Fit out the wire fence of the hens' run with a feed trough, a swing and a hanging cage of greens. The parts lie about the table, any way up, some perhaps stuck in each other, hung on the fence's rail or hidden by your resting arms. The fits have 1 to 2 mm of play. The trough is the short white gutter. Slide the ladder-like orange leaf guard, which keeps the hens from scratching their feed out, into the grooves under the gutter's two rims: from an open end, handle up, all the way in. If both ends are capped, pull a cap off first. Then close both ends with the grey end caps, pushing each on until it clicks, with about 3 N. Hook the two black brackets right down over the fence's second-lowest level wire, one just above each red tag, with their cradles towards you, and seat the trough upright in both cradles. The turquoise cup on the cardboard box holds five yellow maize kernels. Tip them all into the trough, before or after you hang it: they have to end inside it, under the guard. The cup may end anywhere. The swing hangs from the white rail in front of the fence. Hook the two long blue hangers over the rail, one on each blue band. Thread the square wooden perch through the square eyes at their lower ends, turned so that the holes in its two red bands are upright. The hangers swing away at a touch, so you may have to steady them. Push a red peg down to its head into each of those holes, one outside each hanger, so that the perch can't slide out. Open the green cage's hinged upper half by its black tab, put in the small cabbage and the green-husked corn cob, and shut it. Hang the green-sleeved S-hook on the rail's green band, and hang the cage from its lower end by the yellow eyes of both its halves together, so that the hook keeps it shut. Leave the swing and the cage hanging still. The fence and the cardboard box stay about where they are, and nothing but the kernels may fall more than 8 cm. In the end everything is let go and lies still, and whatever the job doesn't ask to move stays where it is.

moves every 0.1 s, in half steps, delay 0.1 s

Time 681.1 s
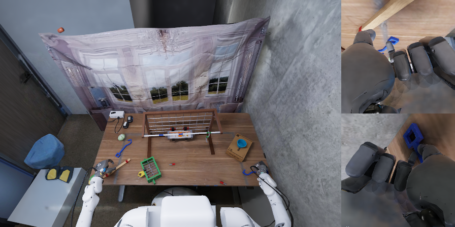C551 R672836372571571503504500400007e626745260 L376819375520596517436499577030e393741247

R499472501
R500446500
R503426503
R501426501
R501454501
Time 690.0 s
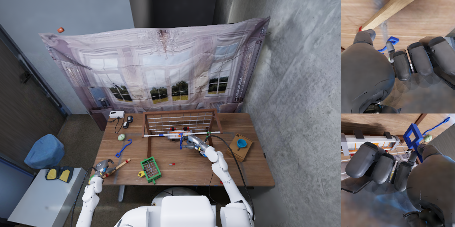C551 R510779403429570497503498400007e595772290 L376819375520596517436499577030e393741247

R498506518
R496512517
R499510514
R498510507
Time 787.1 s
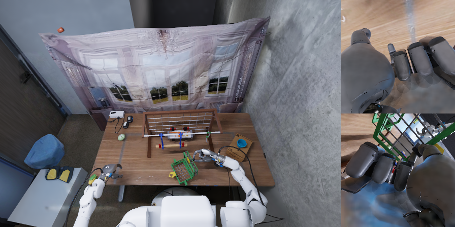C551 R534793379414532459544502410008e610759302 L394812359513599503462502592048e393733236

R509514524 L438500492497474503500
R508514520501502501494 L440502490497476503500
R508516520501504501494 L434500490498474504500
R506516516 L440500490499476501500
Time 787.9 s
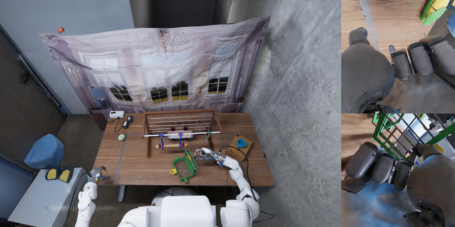C551 R537799385413531463540502408008e602762308 L367813355506600503431502572059e396735232

R499508501 L435498494497474503500
R499508501 L438498495497476503500
R499506501 L439498496497476503507
R500506500 L439498496500474503507
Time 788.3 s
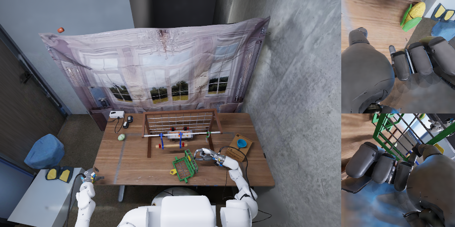C551 R537800385413531462540502408008e600763309 L354813354504600501419502559060e396737234

R500506500 L443498498500476503500
R500504500 L467500500499486501500
R499502501 L473498500499490501500
R499502501e486508499 L473498500499490501500
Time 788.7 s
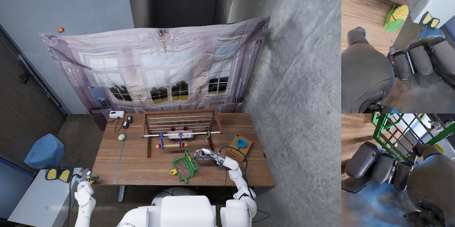C551 R537801385413531463540502408008e598763310 L345813353502600501412501547065e396739236

R499502501e484508501 L472500499499488501500
R504500504 L479500501500490500500
R504504502 L483500502500494500500
R501504499 L484500501500494500500
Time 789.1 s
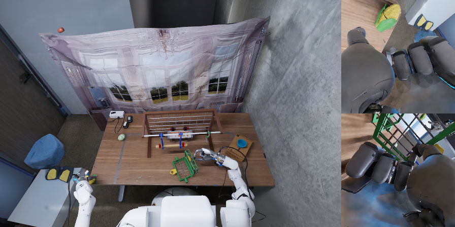C551 R537802385413531462540502408008e596764310 L339813352500600500409500541065e395740238

R500502500 L486500499500494500500
L487500498500494500500
R500502500 L486500499500494500500
L490500501
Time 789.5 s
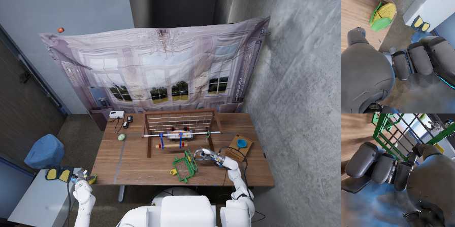C551 R537802385413531463540502408008e596764311 L336813352500600500407500537065e395740239

L497498503
hold
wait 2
L499530501499498499507
L497560500499496499507
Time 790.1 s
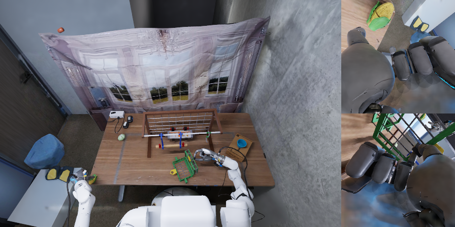C551 R537802385413531463540503408008e595764311 L335814352500600500407500536066e395741240

L499578499
L503554500
L501542499
L500538500
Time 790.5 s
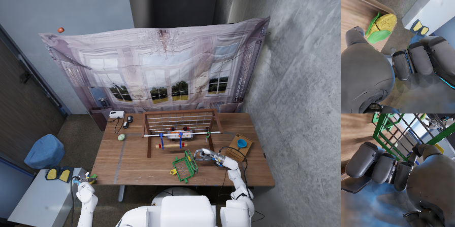C551 R537802385413531463540503408008e595764311 L335825352500600499406501534071e396745244

L501542499
L503538500
L501524501
L503514500
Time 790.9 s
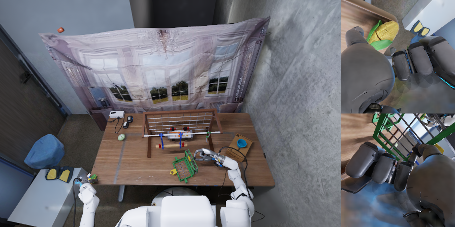C551 R537802385413531463540503408008e595764311 L335832352500600499406501534071e397747246

L500506500500500500460
L500504500500500500460
L500502500500500500460
L501502501500500500460
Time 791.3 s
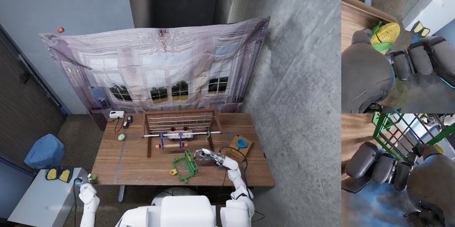C551 R537802385413531463540503408008e595764311 L335833352500600499406501534043e397748246

L500502500500500500460
L500502500500500500460
L501474499
L501446499
L497426503
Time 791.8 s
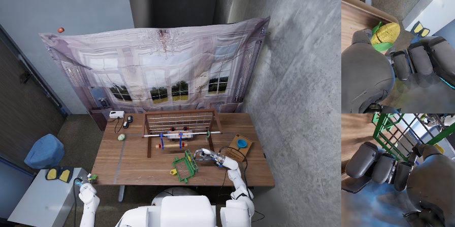C551 R537802385413531463540503408008e595764311 L335830352501600499406501534043e397747245

L497424503
L497454500
L497482500
hold
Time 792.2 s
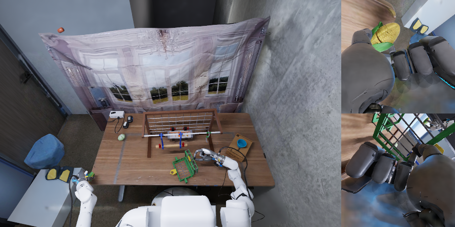C551 R537802385413531463540503408008e595764311 L335819352500600499406500534043e395743242

hold
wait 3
L531498507500508500490
L560498510500514500490
L576500512500520500490
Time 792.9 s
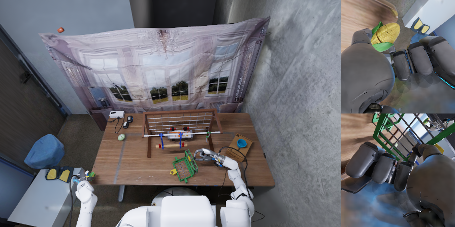C551 R537802385413531463540503408008e595764311 L338819353500600499407500537043e395742242

L551504505500512500490
L549504503500512500490
L561502507500516500490
L576502512500520500490
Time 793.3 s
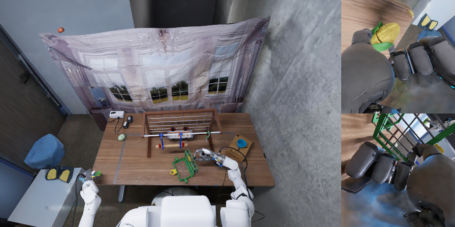C551 R537802385413531463540503408008e595764311 L350818355500600499412500547043e396741239

L551502505500512500490
L551502505500514500490
L562502508500516500490
L576502512500520500490
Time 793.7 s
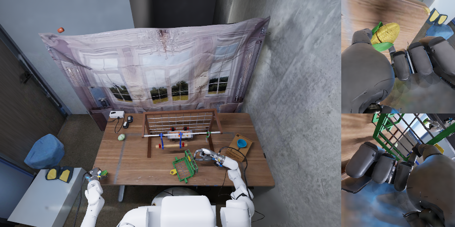C551 R537802385413531463540503408008e595764311 L361818357500600499417500556043e396740237

L551502508500514500490
L551500508500514500490
L560500510500516500490
L577500513500520500490
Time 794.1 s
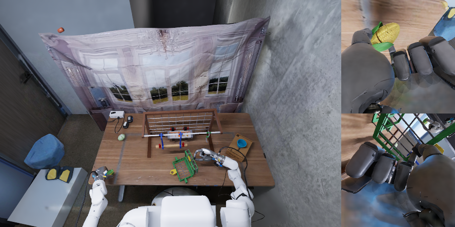C551 R537802385413531463540503408008e595764311 L373818358500600499423501564043e396739236

L551500508500514500490
L552500509500514500490
L562500511501516501490
L577500513503520500490
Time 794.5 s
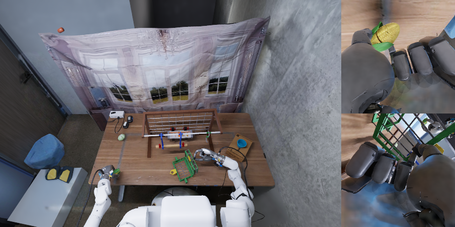C551 R537802385413531463540503408008e595764311 L384818360500600499431500572043e395738236

L552502506500514500490
L551500508500512500490
L562500511500516500490
L577498513500520500490
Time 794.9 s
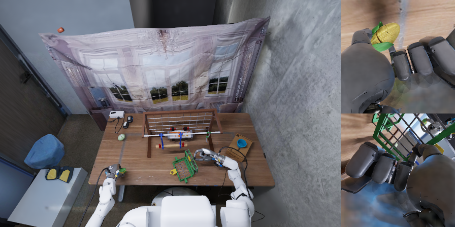C551 R537802385413531463540503408008e595764311 L396818362500600500439500579043e395737237

L552498509500514500490
L553498511500514500490
L563500513500516500490
L577498516501520499490
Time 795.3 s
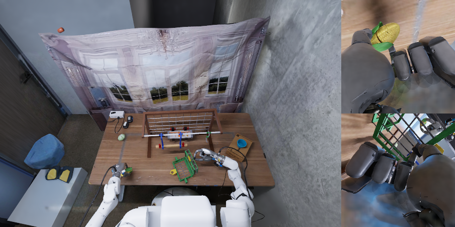C551 R537802385413531463540503408008e595764311 L408818364500600499448500585043e393737240

L551498511500514500490
L551498511500514500490
L562496514500516500490
L576496514500520500490
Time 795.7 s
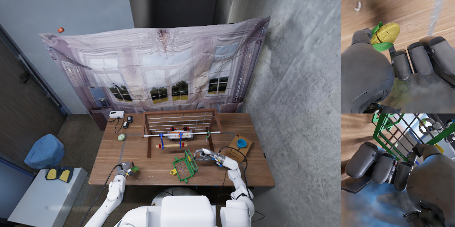C551 R537802385413531463540503408008e595764311 L419818366500600499457501590043e392737244

L552496512503514500490
L551498511503514500490
L563498513500516500490
L577496516500520500490e488500549
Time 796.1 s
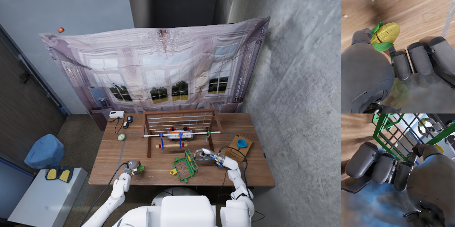C551 R537802385413531463540503408008e595764311 L431818368500600499467501594043e390738249

L550496513503514500490
L550496513503514500490
L563498513500516500490
L577496516500520500490
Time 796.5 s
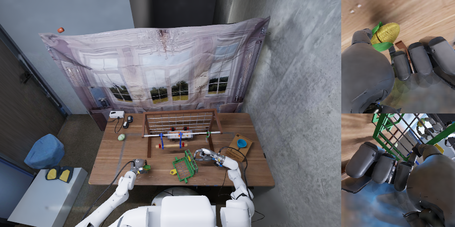C551 R537802385413531463540503408008e595764311 L442817370500600499477501597043e389738256

L552494515503514500490
L552494515503514500490
L563496515500516500490
L577494516500520500490
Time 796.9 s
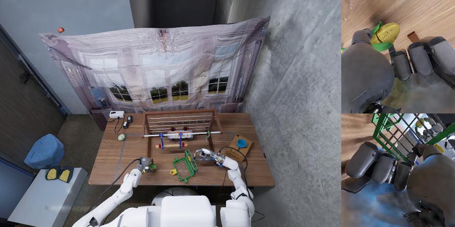C551 R537802385413531463540503408008e595764311 L454817372499600499488501599043e389741263

L555492515501514499490
L555494515503514497490
L563496515501516499490
L577496516501518499490
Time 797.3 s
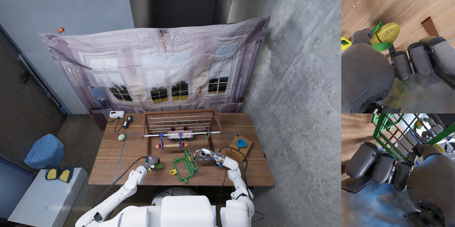C551 R537802385413531463540503408008e595764311 L465817374499600500499500600043e391746270

L555494515501512499490
L555496515501514499490
L563498515500516500490
L579494517500518497490
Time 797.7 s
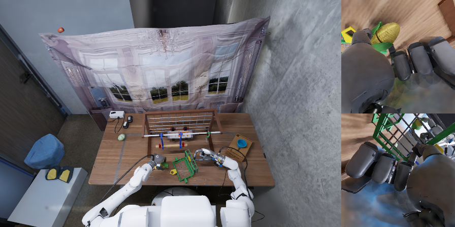C551 R537802385413531463540503408008e595764311 L477817376499600500510501600043e395752276

L555492515501512499490
L553494516501514499490
L565496514501518499490
L573494517501518499490
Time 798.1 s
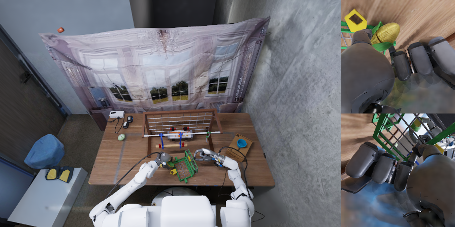C551 R537802385413531463540503408008e595764311 L489817378499600500521501598043e400757283

L553494514501512499490
L545496513501510499490
L541498512500510500490
L539496510500510500490
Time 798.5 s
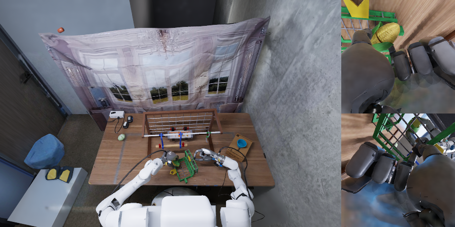C551 R537802385413531463540503408008e595764311 L499816379500600500529500596043e405761289

L534496510503508500490
L527498508503506500490
L522498504500506500490
L518498505
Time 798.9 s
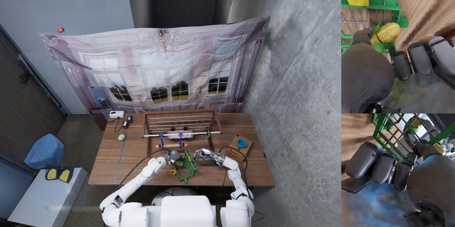C551 R537802385413531463540503408008e595764311 L504816381499600500534500594043e408762293

L518496505500504500490
L520498504
L518498505501504499490
L513498505
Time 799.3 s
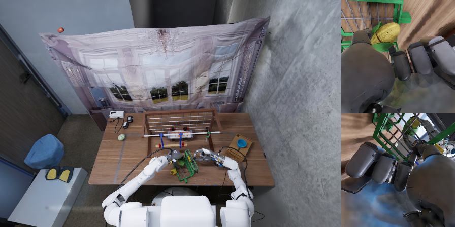C551 R537802385413531463540503408008e595764311 L508816381499600500536500593042e410763295

L506498503
L504498502
L504498502
L504498502
L504498502
hold
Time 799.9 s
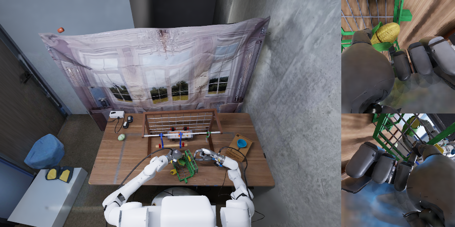C551 R537802385413531463540503408008e595764311 L508816381499600500537500593042e411763296

hold
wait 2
L503522500500502500490
L504542499
L500536497
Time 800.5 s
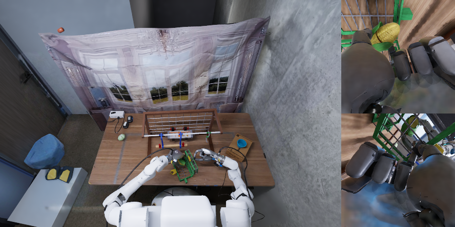C551 R537802385413531463540503408008e595764311 L509818382500600501538499592042e411763296

L502532496497502500490
L501532499
L500536500
L500528500
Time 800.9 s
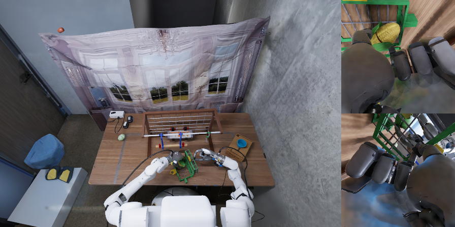C551 R537802385413531463540503408008e595764311 L510824382500600500539500592042e412764296

L500524497
L500520497
L500518497
L500518497
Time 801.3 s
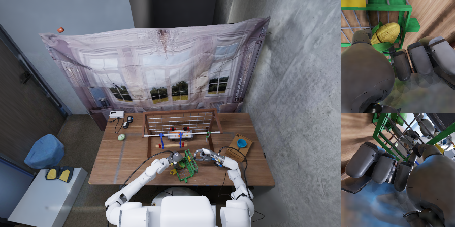C551 R537802385413531463540503408008e595764311 L510828382500600500539500592042e413765296

L499518499
L497516497
L500510497
L500504497
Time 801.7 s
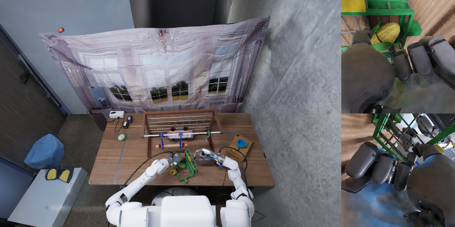C551 R537802385413531463540503408008e595764311 L510831382500600500539500592042e414765296

L500502497500500500519
L499502499500500500519
L499502499500500500516
hold
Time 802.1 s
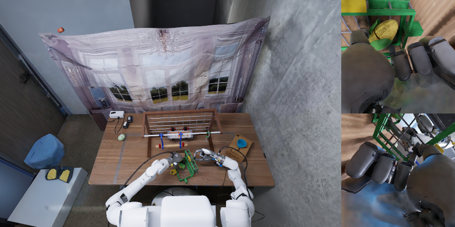C551 R537802385413531463540503408008e595764311 L510831382500600500539500592054e414765296

hold
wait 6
L497476494
L496452487
L491440484
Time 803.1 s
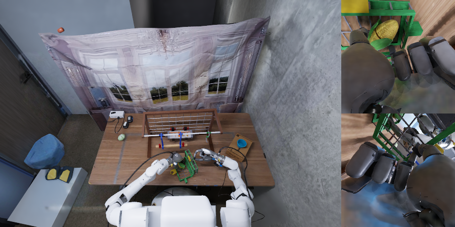C551 R537802385413531463540503408008e595764311 L509829381500600500539500592056e413765295

L484440482501496499500
L460452483503488500500
L444462481504484502500
L433470477503482503500
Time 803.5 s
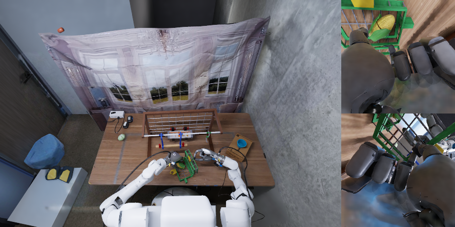C551 R537802385413531463540503408008e595764311 L504818378500600502534498594056e407762290

L458484484501490501500
L457486488501490501500
L444480492503484500500
L429476494504480502500
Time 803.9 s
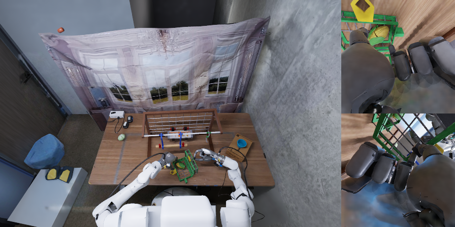C551 R537802385413531463540503408008e595764311 L494813376499600504525496597056e401758283

L455488492501488501500
L456490497503488500505
L442486502504482502505
L425486504504480502500
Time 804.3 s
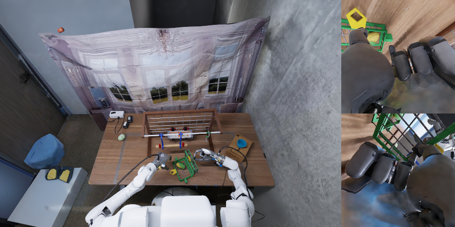C551 R537802385413531463540503408008e595764311 L483810376498600507514494599059e396753277

L456492500503488500500
L453496505503488503500
L443492509503484500500
L427490515504480502500
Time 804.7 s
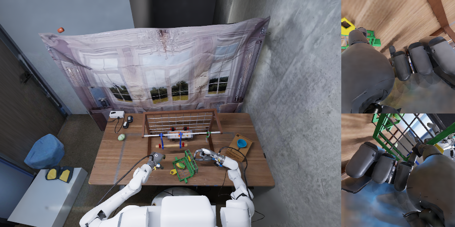C551 R537802385413531463540503408008e595764311 L472808377497600509504491600060e393749272

L453494508503486503500
L456498511501486501500
L444496516503484500500
L427496524504480502500e491480490
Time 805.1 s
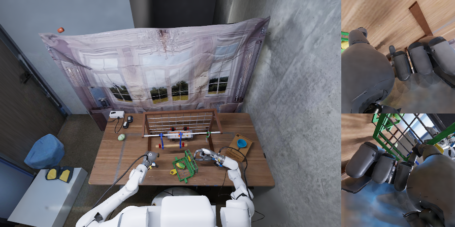C551 R537802385413531463540503408008e595764311 L461806380495599511493489599060e391746269

L453498514501488501500
L455500517501488501506
L444500525504484502506
L431500531504480502500
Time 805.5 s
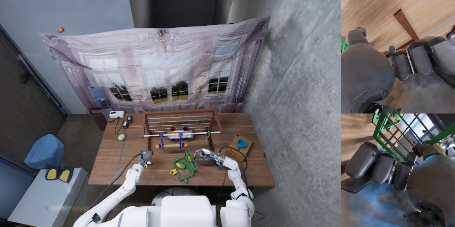C551 R537802385413531463540503408008e595764311 L451806384492599513484486598063e390743267

L457502518503488500500
L458500522503488500500
L446502528503484500500
L433500537504480499500
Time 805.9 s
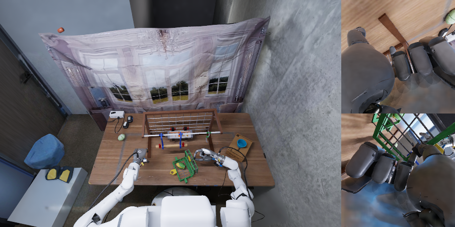C551 R537802385413531463540503408008e595764311 L440806389490598514474484595065e390744267

L459498524503488500500
L459498527503488500500
L449500536503484500500
L436502543504480499500
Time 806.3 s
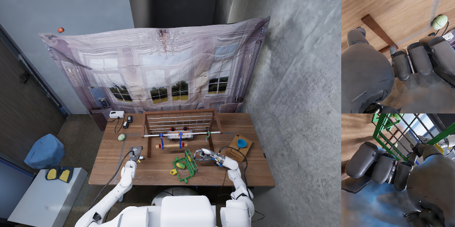C551 R537802385413531463540503408008e595764311 L430806394488598515465481592065e391745268

L462500527503488500500
L463502528503490500505
L452504536503486500505
L440504544506482500500
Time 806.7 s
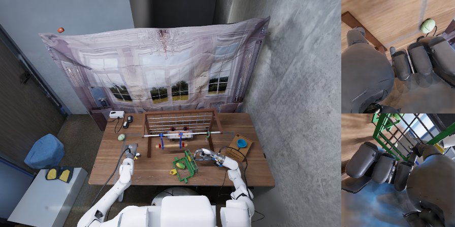C551 R537802385413531463540503408008e595764311 L421806401486598516457479588068e392748271

L465500530503490500500
L466502531501490499500
L456504541503486500500
L444506549504484499500
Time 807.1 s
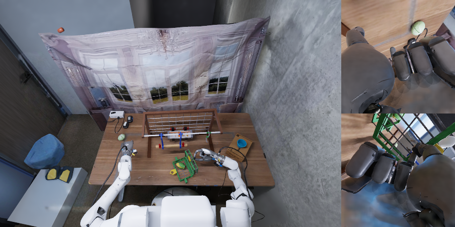C551 R537802385413531463540503408008e595764311 L411807408484597517449477583069e394751275

L468502533503490500500
L468500533503490500500
L460504542503488500500
L447506552504484499500
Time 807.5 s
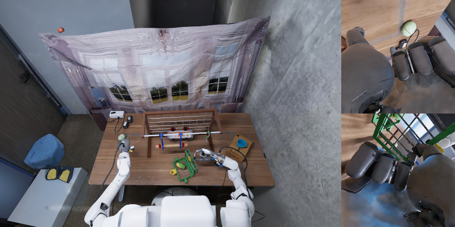C551 R537802385413531463540503408008e595764311 L403808415482597518443475578069e397753280

L469500537504490499500
L472502537503490500500
L461506547503488500500
L451506556504486499500
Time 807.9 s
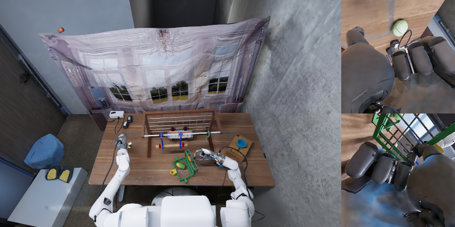C551 R537802385413531463540503408008e595764311 L394809422480596518437473573069e400755287

L470500538503492500500
L473502539503492500505
L467506550503490500505
L460506554501488499500
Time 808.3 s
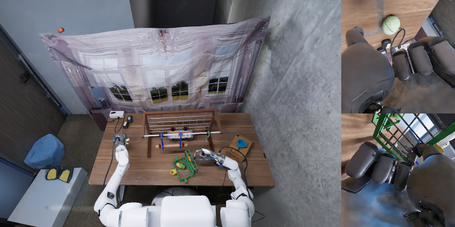C551 R537802385413531463540503408008e595764311 L386810430478596519432471567072e403757295

L474500540501492499500
L480498535503492500500
L483504532503494500500
L485504531501494499500
